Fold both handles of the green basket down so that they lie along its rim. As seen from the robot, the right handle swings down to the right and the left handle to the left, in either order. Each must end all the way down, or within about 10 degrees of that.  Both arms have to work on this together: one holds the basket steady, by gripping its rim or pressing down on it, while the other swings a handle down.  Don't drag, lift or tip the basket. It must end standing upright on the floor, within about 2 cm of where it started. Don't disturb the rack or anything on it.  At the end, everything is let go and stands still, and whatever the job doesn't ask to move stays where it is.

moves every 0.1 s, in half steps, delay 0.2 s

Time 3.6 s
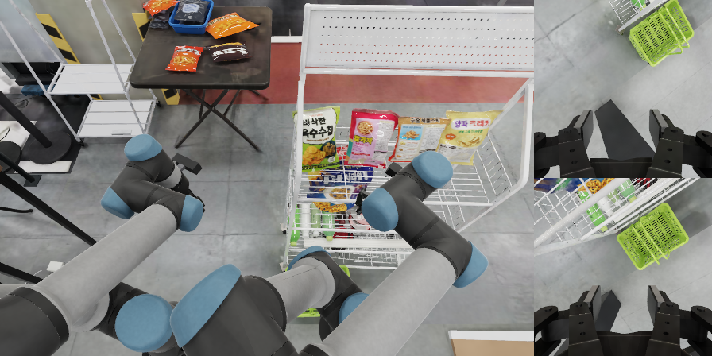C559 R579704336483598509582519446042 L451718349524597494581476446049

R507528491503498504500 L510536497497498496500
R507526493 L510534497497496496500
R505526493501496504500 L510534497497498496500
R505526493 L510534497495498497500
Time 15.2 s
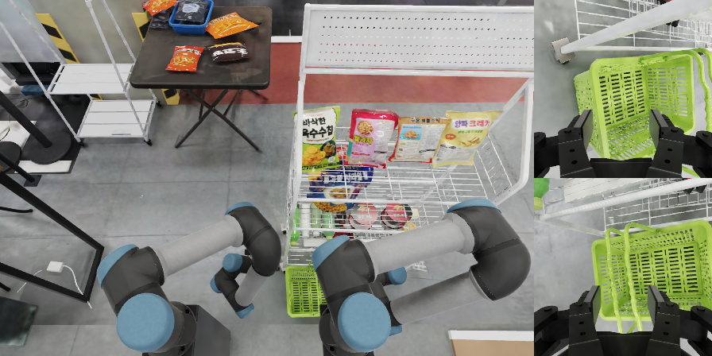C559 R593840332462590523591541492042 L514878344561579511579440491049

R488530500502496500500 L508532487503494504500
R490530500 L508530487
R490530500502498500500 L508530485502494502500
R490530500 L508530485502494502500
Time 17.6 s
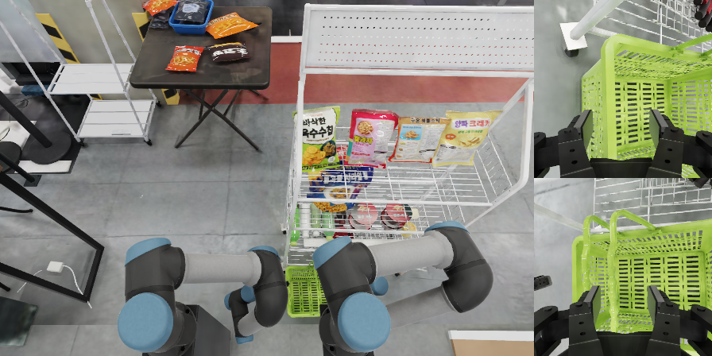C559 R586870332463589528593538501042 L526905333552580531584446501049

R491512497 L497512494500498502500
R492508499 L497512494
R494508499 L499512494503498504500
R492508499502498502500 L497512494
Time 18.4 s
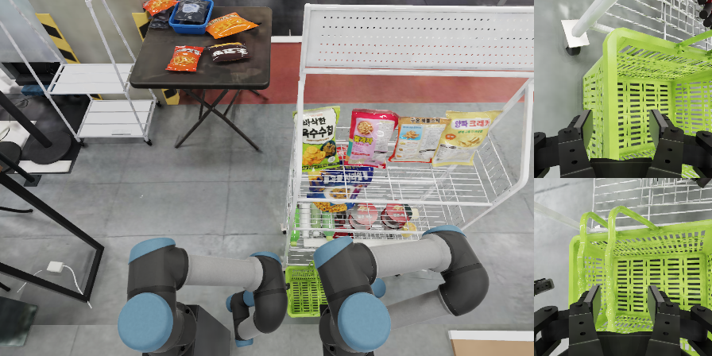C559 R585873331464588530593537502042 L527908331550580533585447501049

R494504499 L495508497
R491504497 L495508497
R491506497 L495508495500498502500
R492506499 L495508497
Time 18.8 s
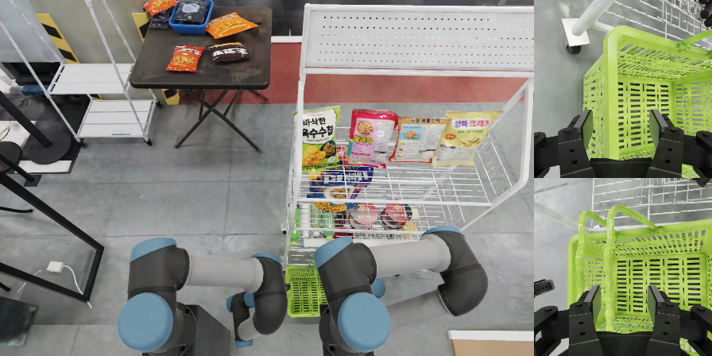C559 R585874331464588530593537502042 L528909331550580534585447502049

R494506499 L495508497
R494504499 L495508497502498502500
R494504499 L495508495
R494504499 L495508495
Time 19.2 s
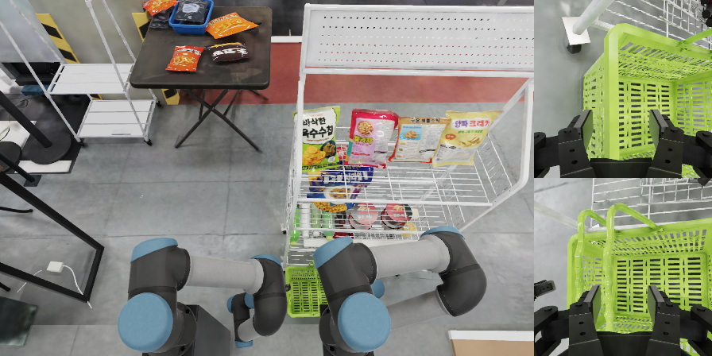C559 R585875331464588530593537502042 L528910330549580535585447502049

R492504499 L495508497
R491502497 L496506499
R494502499 L496504499
R494500499 L494502499
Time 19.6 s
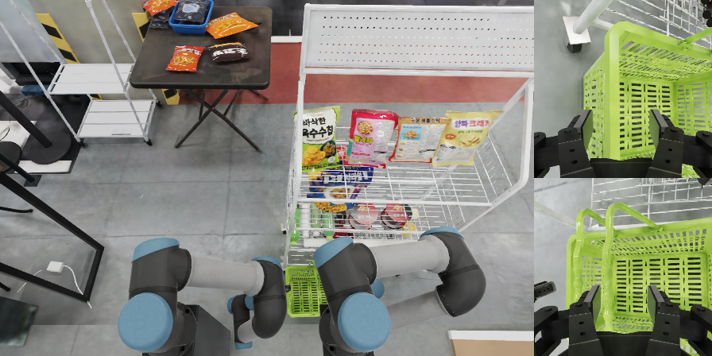C559 R585876331464588530593537502042 L528910330549580536585447502049

R494500499 L494502499
R494500499 L494502499
R494500499 L496502499
R494500499 L496502499
R494500499 L496502501
R494500499
R494498499
R496498499
hold
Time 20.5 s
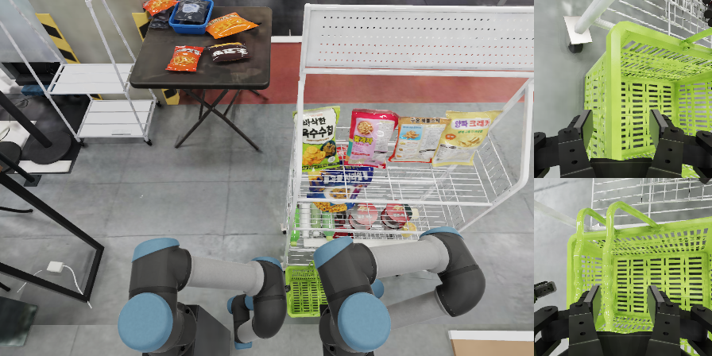C559 R585876331463588530593538502042 L528911330548580536585447502049

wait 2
R492504499502500500500 L502512498499500504500
R488506498 L506522497
R490506498 L508522497
R493506497 L508520497500500502500
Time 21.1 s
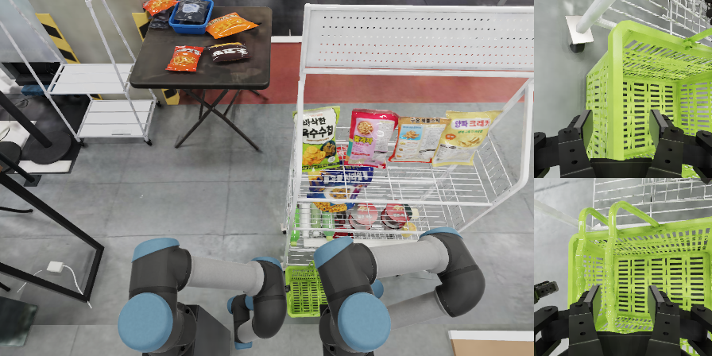C559 R583876331463588530593538502042 L528912330547581536586449503049

R494506499 L510518497499500504500
R494506499 L510518499
R496506499500498498500 L510516499
R498508498 L510516500
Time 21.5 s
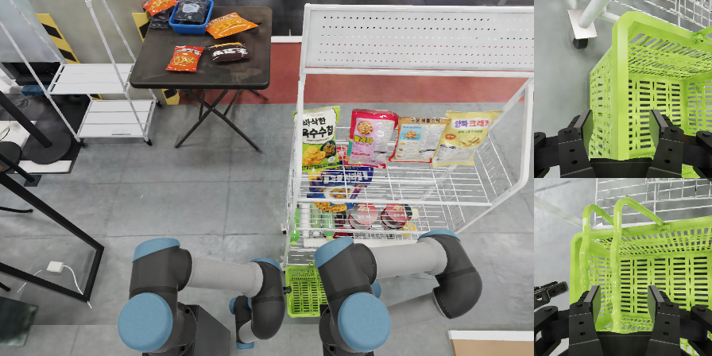C559 R582877331463588530592538503042 L529916329545582535587451503049

R498508500 L510516500
R498508500 L510512500
R498506500 L508510499
R498506500 L508510499
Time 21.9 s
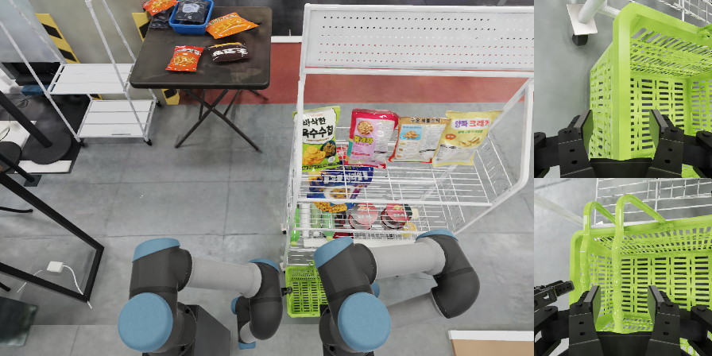C559 R581878330463588530593537503042 L531919329545582535587451503049

R500506500 L508510499
R500506500 L508508501
R500506500 L506508499
R500506500 L506508499
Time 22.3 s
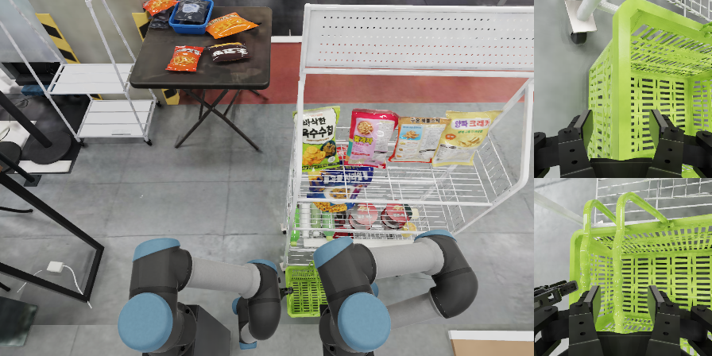C559 R580879330463588530593537503042 L532921329545582535587451503049

R502504502 L506506499
R502504502 L506504501
R500504500 L504504499
L504504499
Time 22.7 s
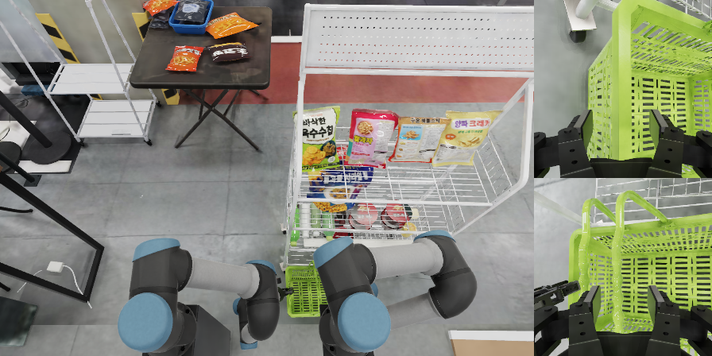C559 R580880330463588530593537503042 L532922329545582535587451503049

R500502500 L504504499
R502504502 L506504501
R502504502 L506504499
R502504502 L504504499
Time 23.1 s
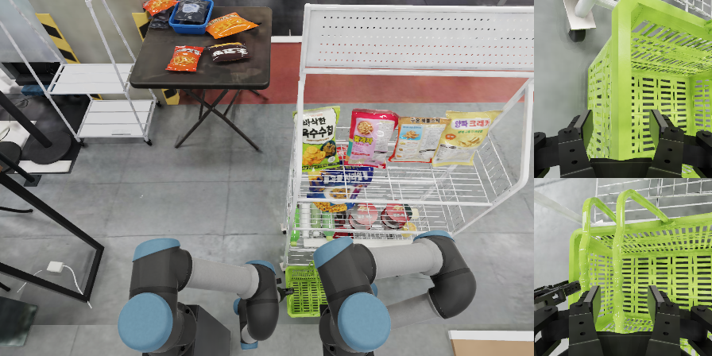C559 R579881330463588530593537503042 L533923329545582535587451503049

R500502500 L504504499
R500504500 L504506501
L506504501
R500504500 L504504499
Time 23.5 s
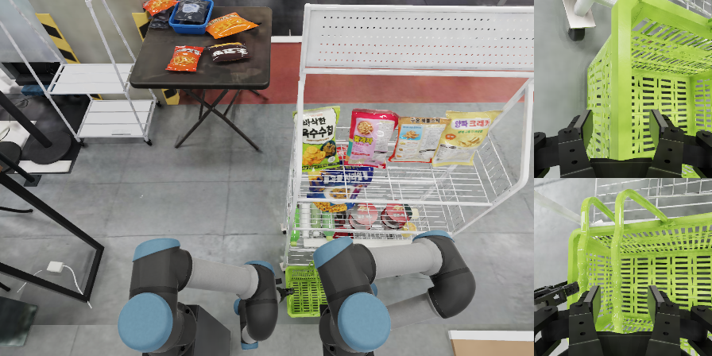C559 R579881330463588530593537503042 L533924329545582535587451503049

L504504499
L504502499
hold
hold
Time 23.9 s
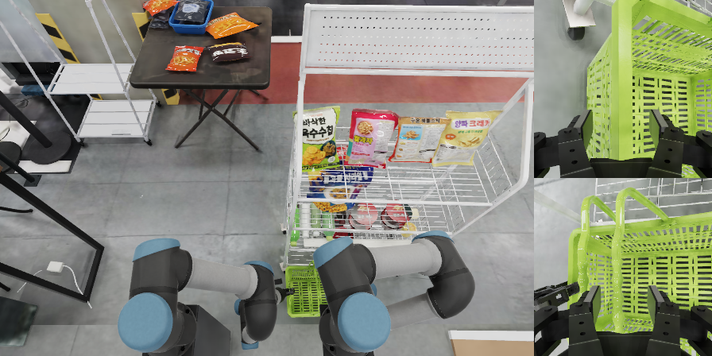C559 R579882330463588530593537503042 L534924329545582535587451503049

L504498499
L504498499
L504498499
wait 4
R498508500 L502498502500500500460
R494516501 L502498502500500500460
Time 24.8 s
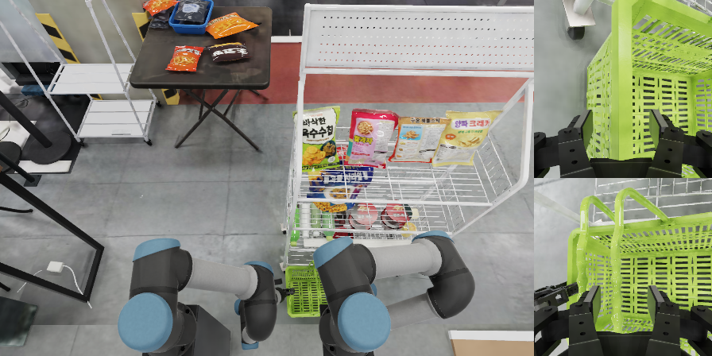C559 R579882330464588530593537503042 L534925329545582535587451503049

R492520499 L502500502500500500460
R490520500 L502500500500500500469
R490520500 L500500500500500500483
R490520500 L498500500500500502483
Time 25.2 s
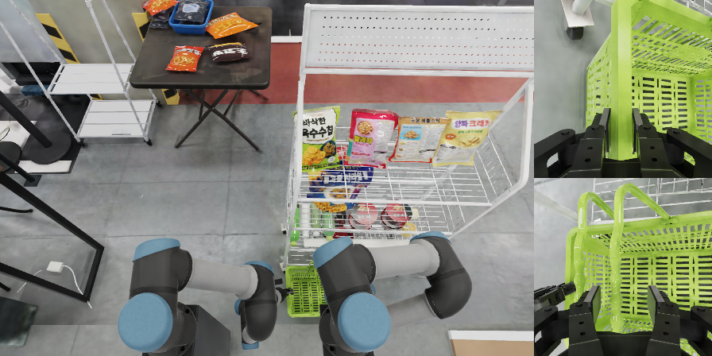C559 R579884330464588530593537503042 L534924329545582535587451503017

R496522501 L500500500500500500483
R504524499
R516514502
R524502500
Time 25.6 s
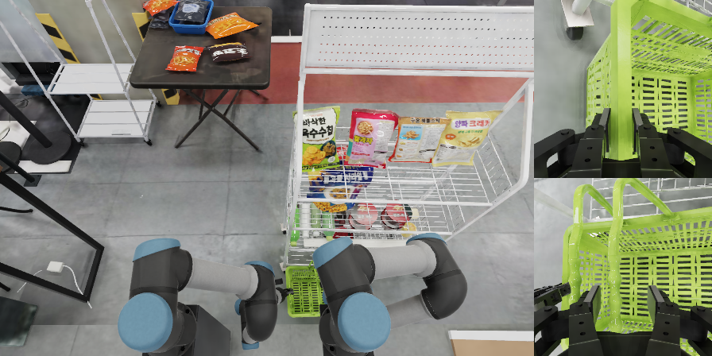C559 R578888330464588530593537503042 L534924329545582535587451503017

R531494501
R533496501
R535496501
R535496501
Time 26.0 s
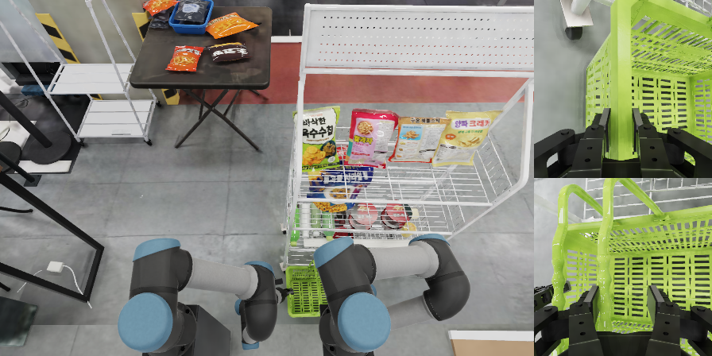C559 R582889330464588530593537503042 L534924329545582535587451503017

R536496501
R536498501
R538500500
R539502502
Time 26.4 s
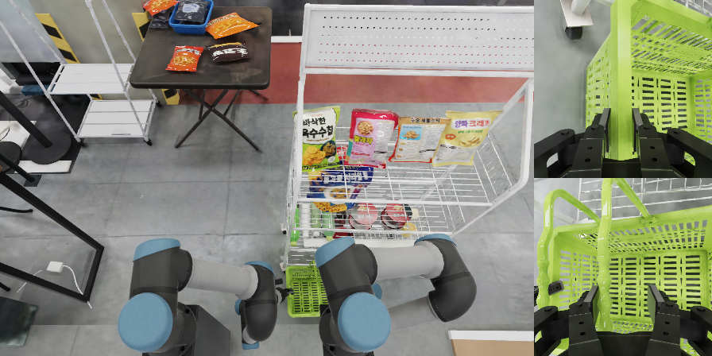C559 R587889331463588530593537503042 L534924329545582535587451503017

R539504502
R537504503
R536508501
R536510501
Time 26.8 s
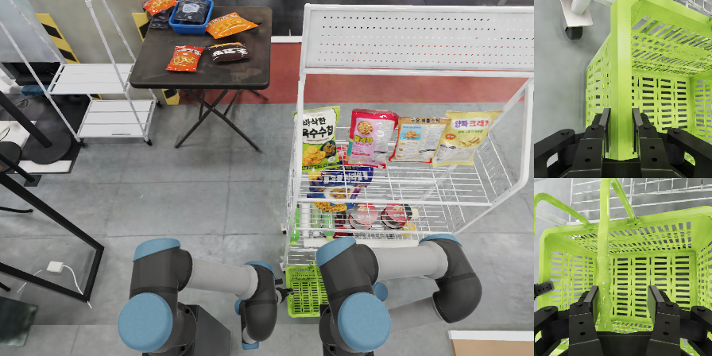C559 R593889331463588530593537503042 L534924329545582535587451503017

R535512501
R533514501
R533516501
R533518501
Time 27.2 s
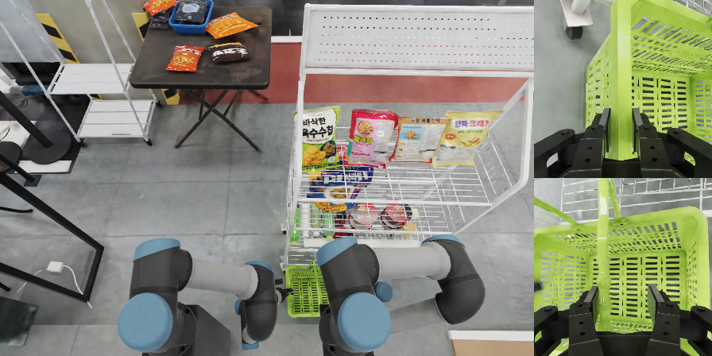C559 R599892331463588530593537503042 L534924329545582535587451503017

R528520500
R526520500
R524522498
R522522501
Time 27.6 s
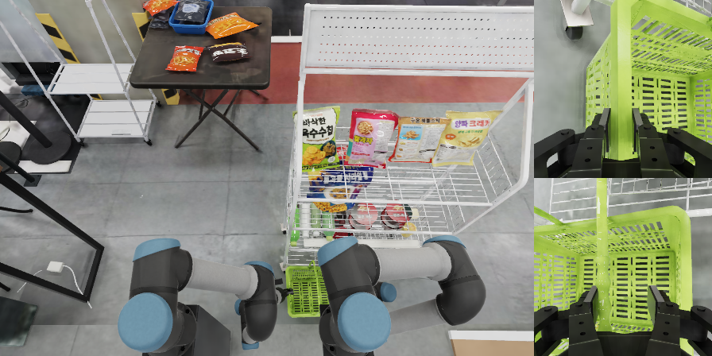C559 R604895331464588530593537503042 L534924329545582535587451503017

R520526499
R518524499
R516526500
R516526500
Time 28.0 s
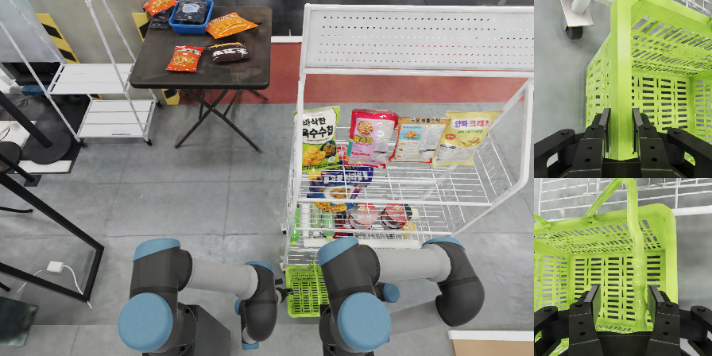C559 R608899332464588530593537503042 L534924329545582535587451503017

R514528500
R514528498
R512530498
R510530499
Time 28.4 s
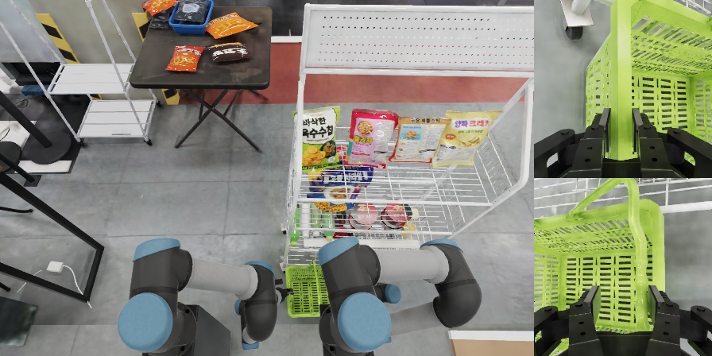C559 R612904332464588530593537503042 L534924329545582535587451503017

R508530499
R506530499
R506530499
R504520499
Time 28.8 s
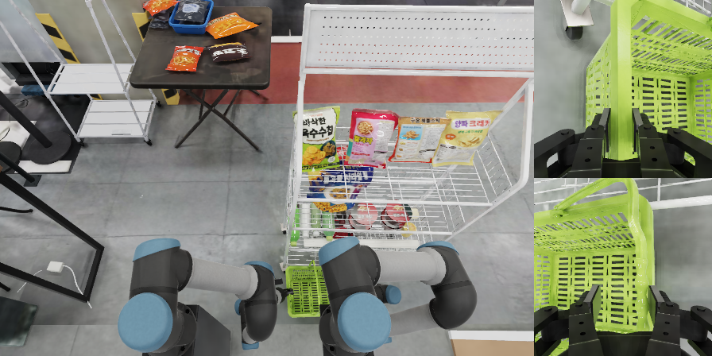C559 R614910332464588530593537503042 L534924329545582535587451503017

R502518498
R502518498
R502522498
R502520500
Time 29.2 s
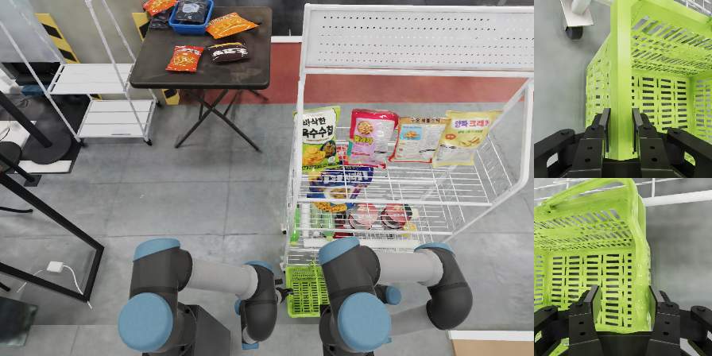C559 R615914332464588530593537503042 L534924329545582535587451503017

R502518500
R502516498
R502514498
R498514498
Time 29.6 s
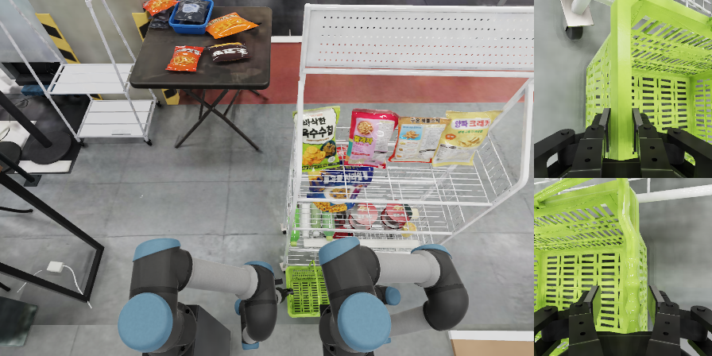C559 R616917332464588530593537503042 L534924329545582535587451503017

R498512498
R496512499
R496510499
R496510499
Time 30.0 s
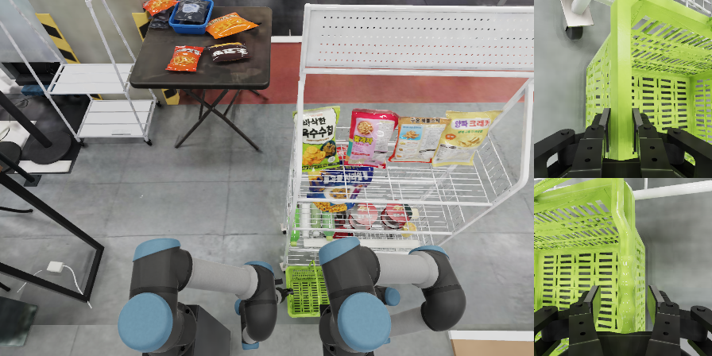C559 R616920332464588530593537503042 L534924329545582535587451503017

R496508499
R496506501
R496506501
R496506499
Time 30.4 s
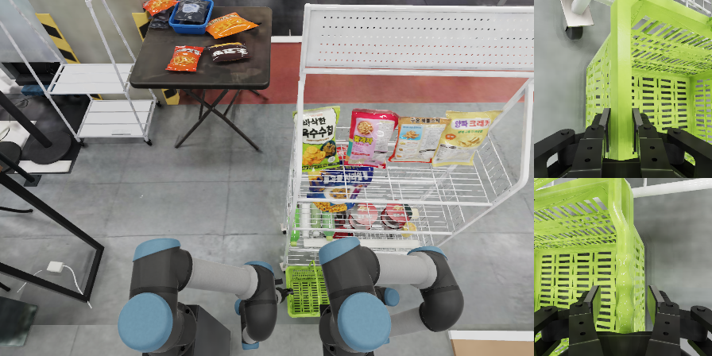C559 R616921332464588530593537503042 L534924329545582535587451503017

R496506499
R496506499
R496506499
R496506499
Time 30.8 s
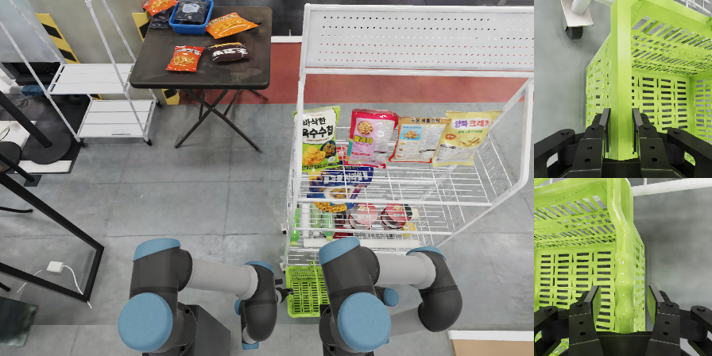C559 R616922332464588530593537503042 L534924329545582535587451503017

R496504499
R496504501
R494506499
R496506499
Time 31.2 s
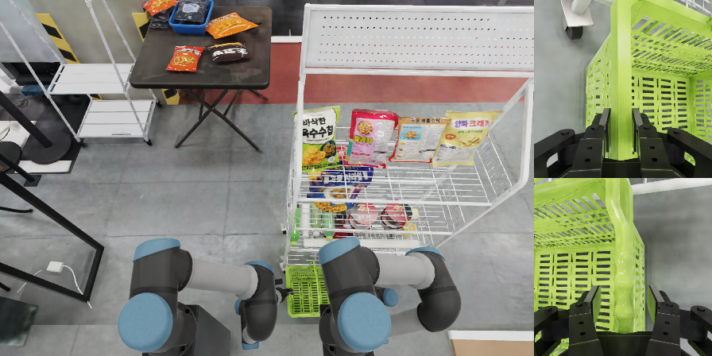C559 R615923332464588530593537503042 L534924329545582535587451503017

R496506499
R496504501
R496502501
hold
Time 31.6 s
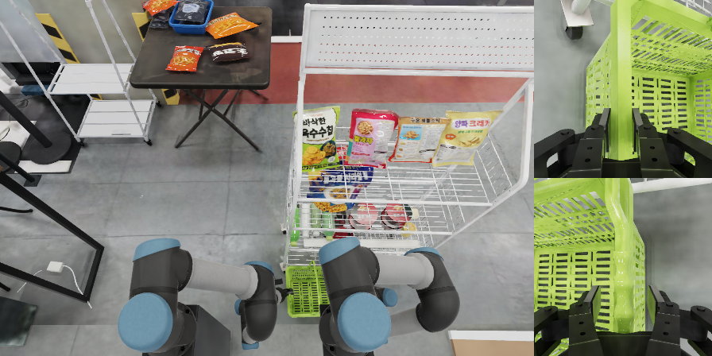C559 R615924332464588530593537503042 L534924329545582535587451503017

hold
hold
R496500499500500502460 L498500500500500500532
R494498499500500500460 L498498500500500500532
R496498499500500500460 L498496498500500500532
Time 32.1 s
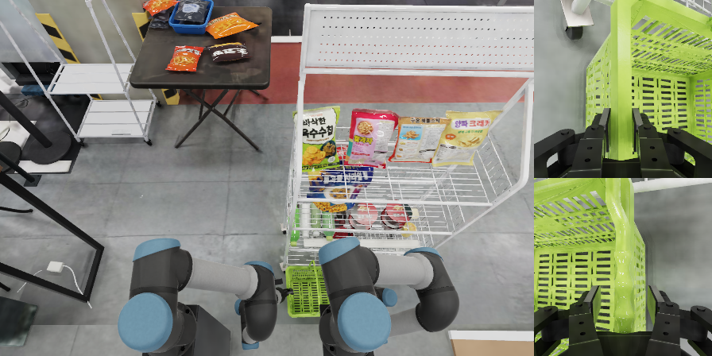C559 R615924332464588530593537503041 L534924329545582535587451503017

R498498500500500500475 L498494498500500500521
R500500500500500502482 L498482498500500500508
R500500500500500500482 L496472501
R500500500500500500482 L496466501
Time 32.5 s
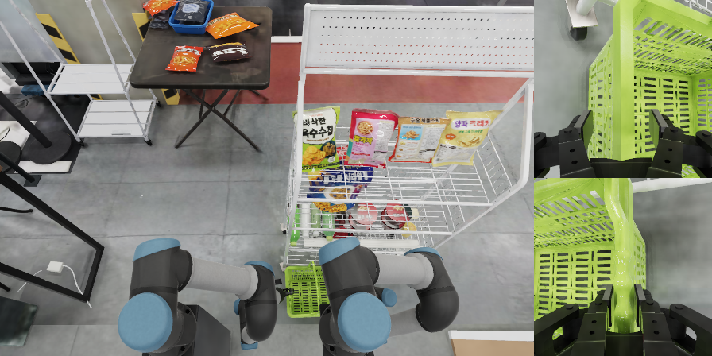C559 R614924332463588530593537503017 L532924329544583535587452503049

L500472500
L510472500501500496500
L520468501501500492500
L524464500500500490500
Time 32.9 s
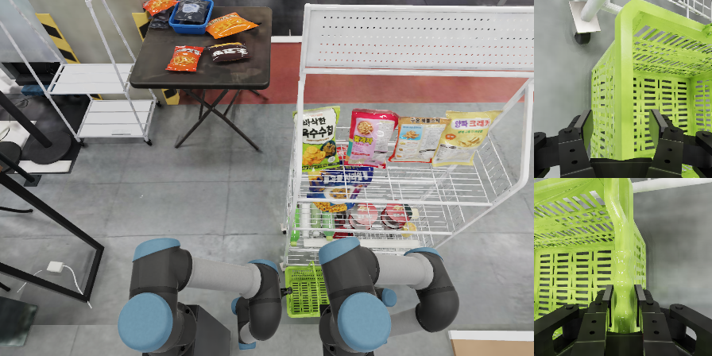C559 R614924332463588530593537503017 L530920329544583535588452503049

L524466500501500492500
L526468500501500492500
L530468500501500492500
L534468499500500490500
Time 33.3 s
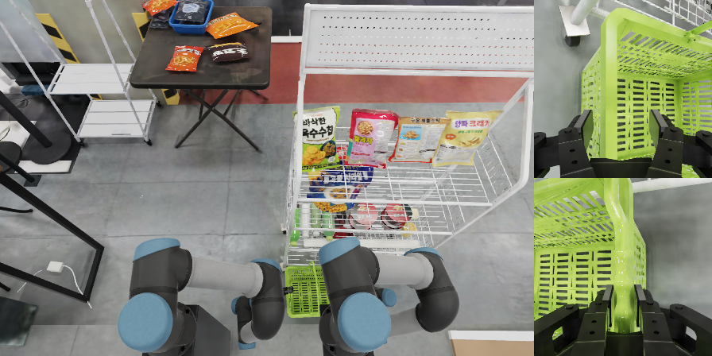C559 R614924332463588530593537503017 L532915329547581535585448503049

L534468499500500490500
L535468501500502490500
L532468499500502490500
L532468499500502490500
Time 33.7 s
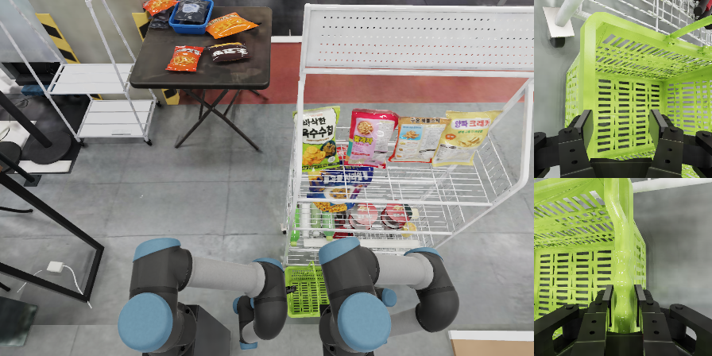C559 R614924332463588530593537503017 L536911329551578536583445504049

L532468499500500490500
L533468501501500492500
L533468501501500492500
L532468499500500490500
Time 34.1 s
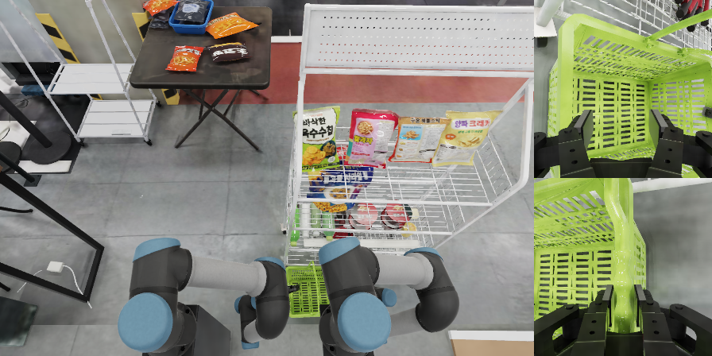C559 R614924332463588530593537503017 L540906329555575536580440503049

L534468499500500490500
L532468499500500490500
L532468499501502492500
L532468499500502490500
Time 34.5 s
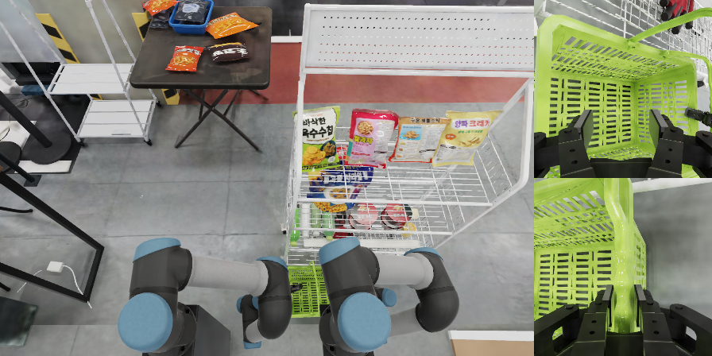C559 R614924332463588530593537503017 L543902330558573536577437503049

L534468499500500490500
L533466501500500490500
L532466499500500490500
L532466499500500490500
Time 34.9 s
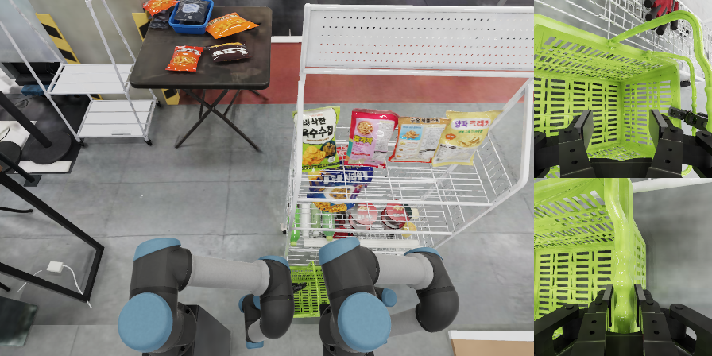C559 R614924332463588530593538503017 L548897330562569536574432503049

L530470500500500490500
L524478500499500494500
L522478499499502494500
L524476500
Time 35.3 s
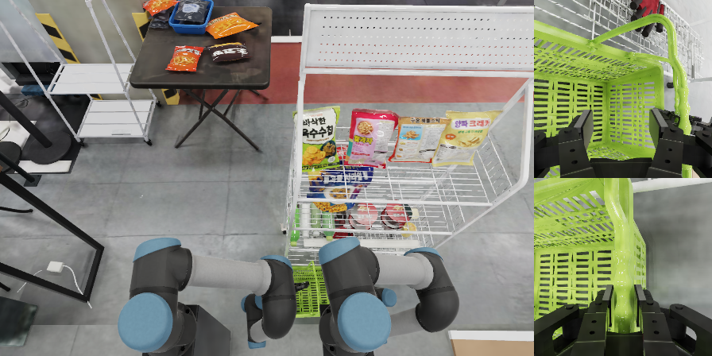C559 R614924332463588530593538503017 L551892330565566536570429503049

L526474500501500492500
L524476500501500494500
L522478499501500492500
L518480499
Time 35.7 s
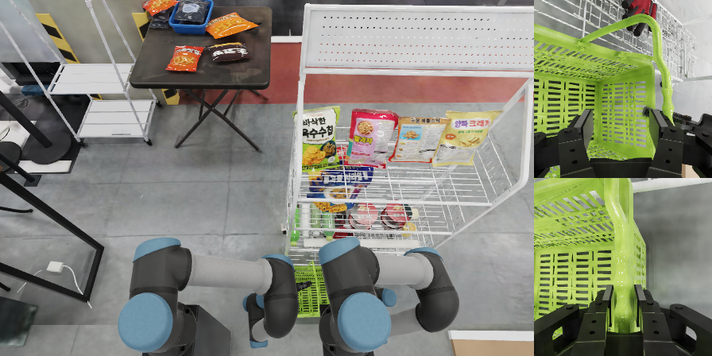C559 R614924332463588530593538503017 L554889330567565536568427503049

L518484499
L516484500501500496500
L518484499
L518484499
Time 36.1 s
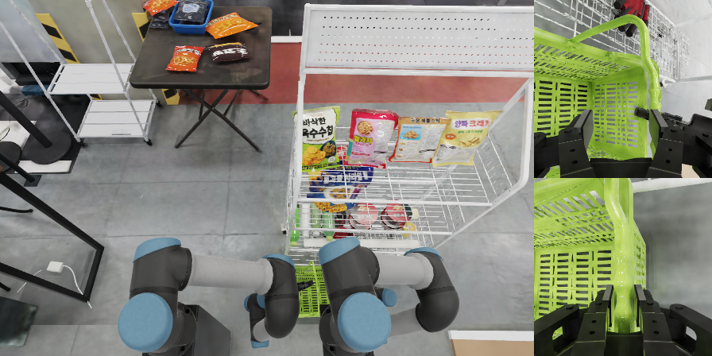C559 R614924332463588530593537503017 L556887330569563536567426503049

L516486498499502496500
L516486498
L516486498499500494500
L514486500
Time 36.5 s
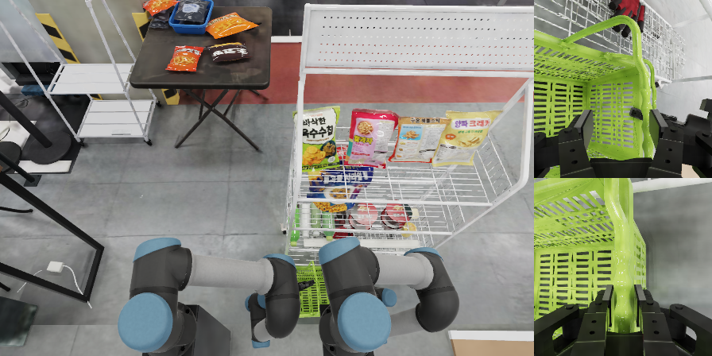C559 R614924332463588530593537503017 L557885330570562536566425503049

L514488500
L512490498
L512490498
L512488498501502496500
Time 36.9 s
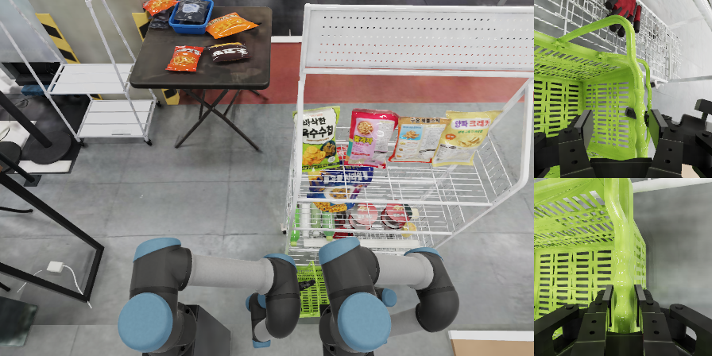C559 R614924332463588530593537503017 L558884330570561536565424503049

L514488500
L514488500
L512490500
L512488498
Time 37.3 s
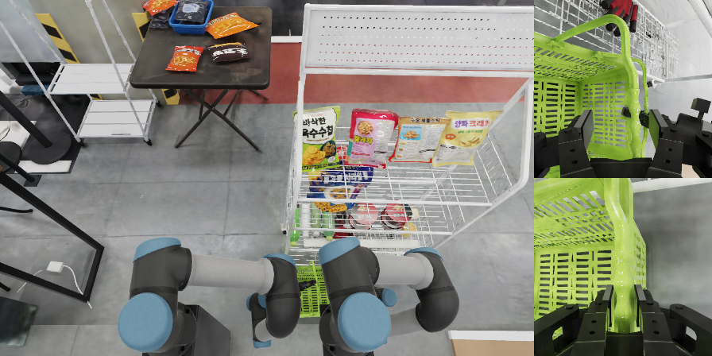C559 R614924332463588530593537503017 L559883330571560536564423502049

L512488498499500496500
L512488498
L512490500
L510492500
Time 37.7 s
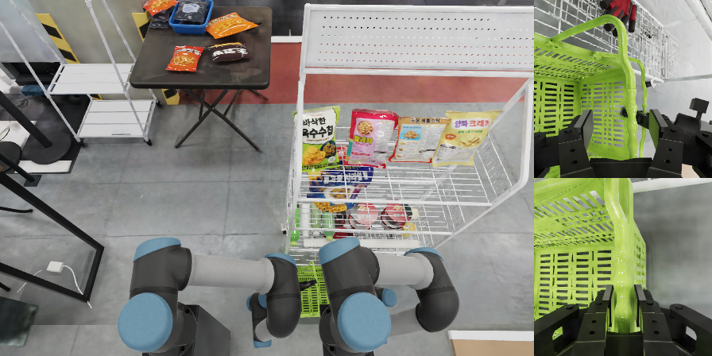C559 R614924332463588530593537503017 L560883330572560536563423503049

L510492499
L510492499
L510492499
L510492499
L510492499
L506496499
L504498499
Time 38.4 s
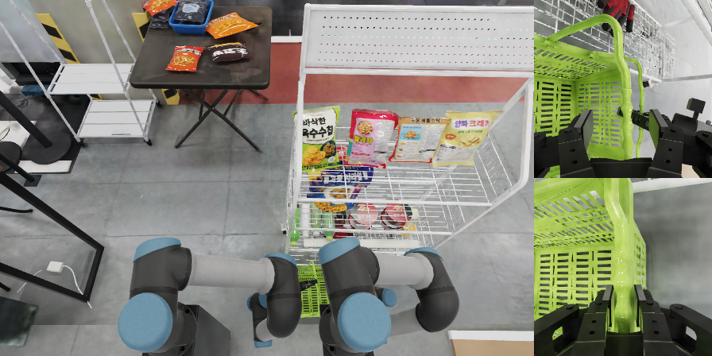C559 R614924332463588530593537503017 L560882330572559536563422503049

hold
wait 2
L510508500
L518516501
L522524501
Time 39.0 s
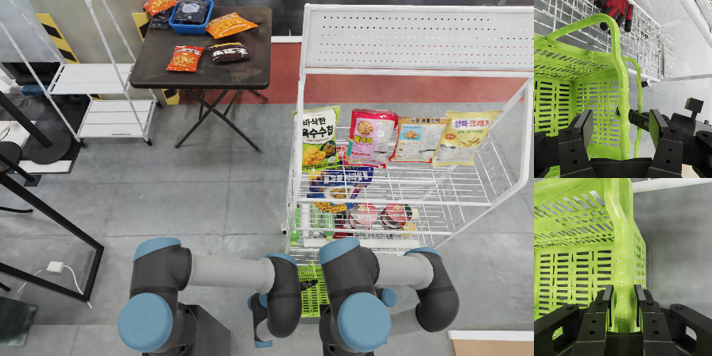C559 R614924332463588530593537503017 L561882330572559536563422503049

L520526499
L514522500
L510518500
L502524500
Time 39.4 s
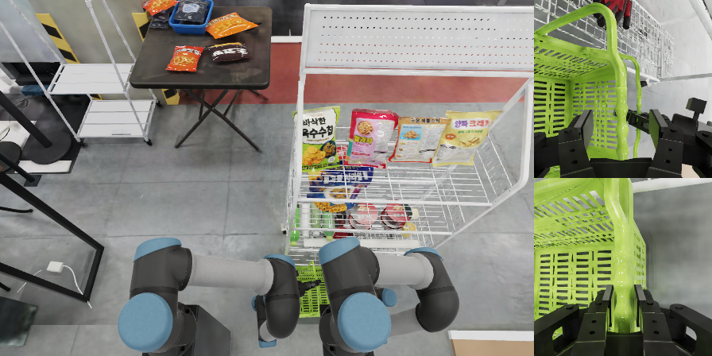C559 R614924332463588530593537503017 L565884330573559536562422502049

L498534500
L492532499
L480520499
L467510499501500506500
